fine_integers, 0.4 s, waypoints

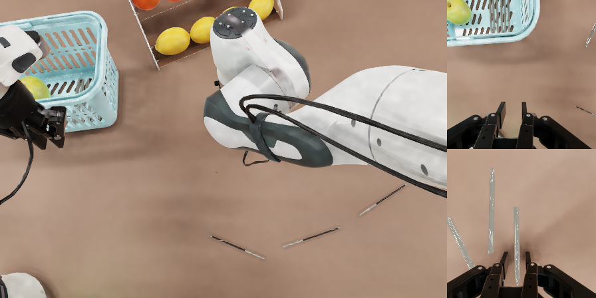R 423 75 13, 0 0 -100, -61 -80 0, 28. L 272 396 253, 0 0 -100, 8 -100 0, 30. Camera 7 -2 851, 39 14 -91, 8 -99 -12
42330,7461,1300,29728,-10025,-42,2847,27210,39603,25326,31363,1316,-23,3003

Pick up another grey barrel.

42275,7458,1351,29775,-9971,-7,2,25559,35600,23108,31306,3446,18,2978
